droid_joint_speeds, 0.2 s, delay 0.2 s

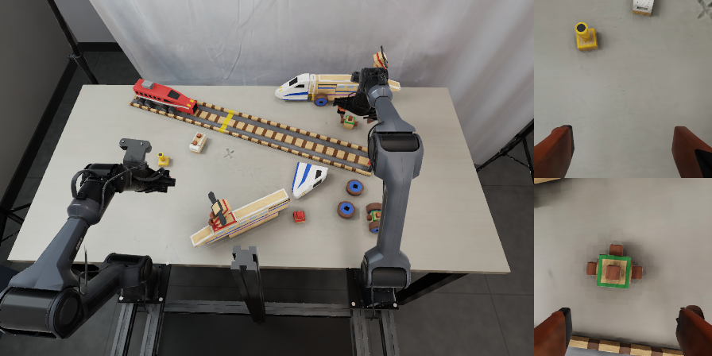R joints -7 132 -110 -1 60 13, 517 -301 88, 26 -4 -96, -21 -98 -2, 78. L joints -5 57 -36 -3 46 5, 230 277 162, 49 -5 -87, -11 -99 -1, 70. Camera -192 -49 903, 50 3 -86, 3 -100 -2

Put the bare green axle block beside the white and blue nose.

[0.03, 0.16, -0.17, -0.01, 0.05, 0.08, 0.22, 0.00, 0.00, 0.00, 0.00, 0.00, 0.00, 0.28]
